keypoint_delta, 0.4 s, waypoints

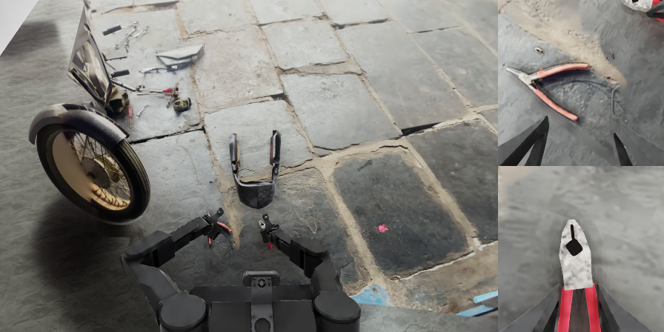R 123 1526 594, -21 85 48, 91 -1 40, 34. L -139 1389 555, 29 91 30, 73 0 -69, 59. Camera 1559, 2 83 55, 100 -2 0

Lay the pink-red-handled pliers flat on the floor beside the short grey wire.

R499505503531500515469500487 L500500500503500497497500503
